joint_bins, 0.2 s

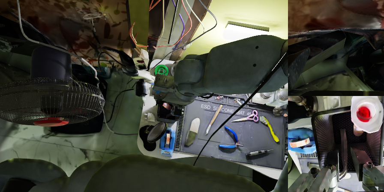R joints -125 -85 64 112 98 -31 -12, 290 -35 72, -14 2 -99, 99 1 -14, 20. L joints 85 -25 -65 -83 -15 35 71, 424 564 161, 50 -30 -82, -51 -86 0, 101. Camera 107 36 974, 23 5 -97, 21 -98 0

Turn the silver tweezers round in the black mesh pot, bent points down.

123 129 129 127 127 127 131 51 128 128 128 128 128 128 128 255
